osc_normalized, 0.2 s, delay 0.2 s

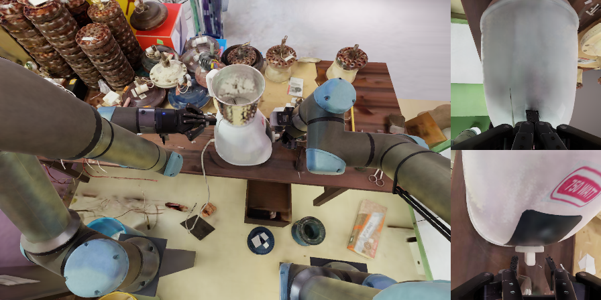R 452 -122 103, 25 20 -95, 96 10 27, 35. L 427 101 196, 23 -94 -25, 97 24 0, 0. Camera 66 -9 756, 43 10 -90, 11 -99 -6

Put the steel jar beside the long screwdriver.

[-0.006, -0.010, 0.038, -0.005, 0.060, -0.010, 0.21, 0.000, 0.000, 0.000, 0.000, 0.000, 0.000, 1.00]
